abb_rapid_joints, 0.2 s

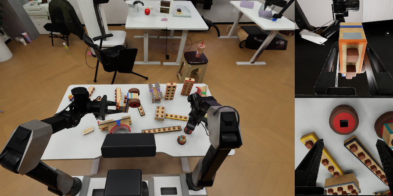R joints 0 105 -72 56 1 124, 268 -334 78, 0 0 -100, -83 56 0, 73. L joints -20 97 -56 -21 -64 -157, 284 58 269, 6 -98 -20, 100 5 8, 31. Camera -86 -54 804, 62 -4 -78, -4 -100 1
T_ROB_R: MoveAbsJ [0.0,105.2,-71.5,55.5,1.3,124.1], vmax, fine, tool0;
T_ROB_R: g_MoveTo 73.0;
T_ROB_L: MoveAbsJ [-19.6,96.8,-56.4,-20.5,-64.2,-156.7], vmax, fine, tool0;
T_ROB_L: g_MoveTo 31.1;

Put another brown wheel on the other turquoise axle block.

T_ROB_R: MoveAbsJ [-1.0,106.1,-70.8,54.1,1.3,124.0], vmax, fine, tool0;
T_ROB_R: g_MoveTo 73.1;
T_ROB_L: g_MoveTo 0.0;
